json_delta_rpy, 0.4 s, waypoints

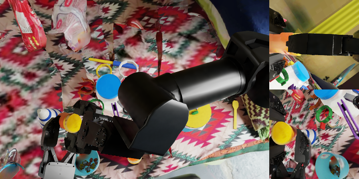R 334 134 231, 43 49 -76, -87 45 -21, 51. L 353 155 198, 93 -36 11, -22 -76 -61, 39. Camera 158 6 865, 34 -8 -94, -23 -97 0

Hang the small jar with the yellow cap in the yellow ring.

{"right": {"position": {"x": -0.6, "y": -0.2, "z": -1.2}, "rotation": {"roll": 8.9, "pitch": 13.6, "yaw": -17.8}, "grip": 0.11}, "left": {"position": {"x": -0.9, "y": -1.2, "z": 1.8}, "rotation": {"roll": -0.3, "pitch": -0.2, "yaw": -0.4}, "grip": 0.00}}
